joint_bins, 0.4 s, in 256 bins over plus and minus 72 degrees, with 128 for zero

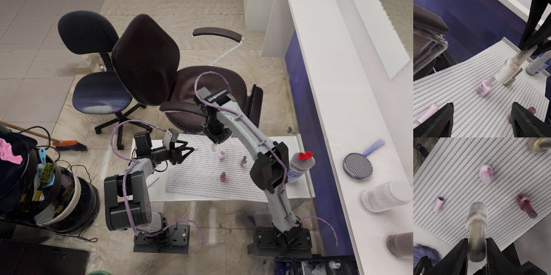R joints 37 127 128 -92 -2 85, 332 30 185, -3 2 -100, -74 -67 0, 15. L joints 12 88 34 5 67 18, 321 140 145, 44 -85 -29, -71 -53 46, 51. Camera -82 35 974, 47 3 -88, 3 -100 -2

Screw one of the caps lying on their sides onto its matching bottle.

128 128 129 128 128 128 0 118 135 114 175 123 119 147
